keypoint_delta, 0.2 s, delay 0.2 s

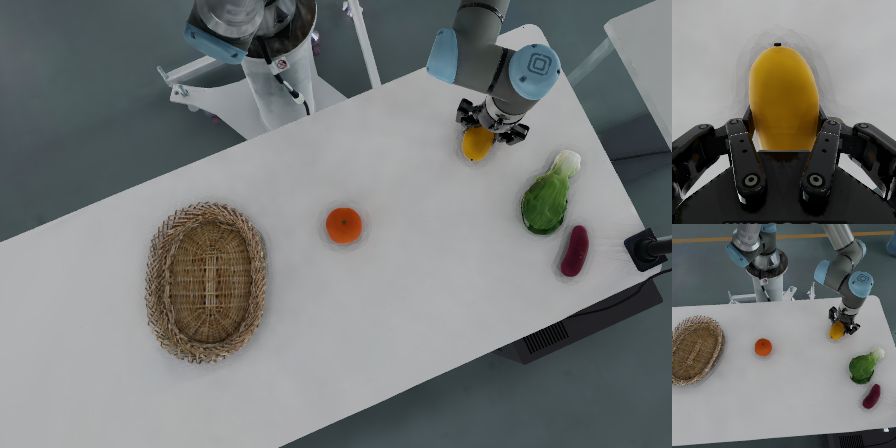R 299 1048 344, 0 100 0, -90 0 43, 58. Camera 1073, 0 99 15, 100 0 0

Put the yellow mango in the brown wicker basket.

R453425478465500516537500482
